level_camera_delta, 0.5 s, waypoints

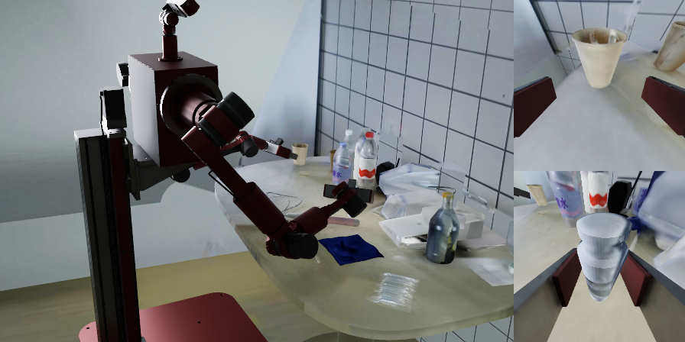R 345 784 1881, 31 43 85, 94 -1 -34, 40. L 133 797 2401, 67 44 59, 66 0 -75, 92. Base. Head 0 49. Camera 860, 0 34 94, 100 0 0

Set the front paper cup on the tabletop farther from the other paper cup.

R500501500500500500517 L545515535501500500500
